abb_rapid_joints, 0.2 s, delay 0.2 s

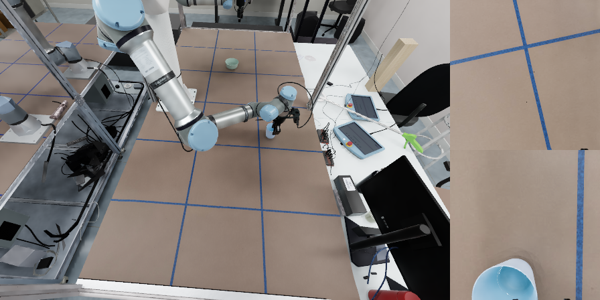R joints 58 -54 71 -72 130 46, 671 -347 108, 1 10 -99, -1 -99 -10, 48. L joints -93 -81 -99 -95 -138 10, 442 828 243, 7 -4 -100, -21 -98 3, 88. Camera 403 -1129 998, -2 57 -82, 100 6 1
T_ROB_R: MoveAbsJ [58.2,-54.0,70.7,-72.3,130.2,45.8], vmax, fine, tool0;
T_ROB_R: g_MoveTo 48.1;
T_ROB_L: MoveAbsJ [-92.7,-80.6,-99.2,-94.7,-138.1,10.5], vmax, fine, tool0;
T_ROB_L: g_MoveTo 87.6;

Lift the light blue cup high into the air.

T_ROB_R: MoveAbsJ [56.6,-53.1,66.3,-67.5,129.2,48.1], vmax, fine, tool0;
T_ROB_R: g_MoveTo 36.5;
